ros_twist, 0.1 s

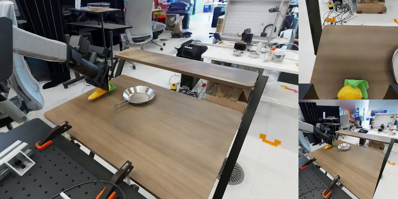R 593 258 26, 74 2 -67, 5 -100 2, 34. Camera 192 -316 394, 66 52 -54, 61 -79 -1

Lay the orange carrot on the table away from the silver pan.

twist: {linear: {x: -0.001, y: -0.002, z: -0.005}, angular: {x: -0.03, y: 0.03, z: -0.01}}
gripper: {position: 0.060}
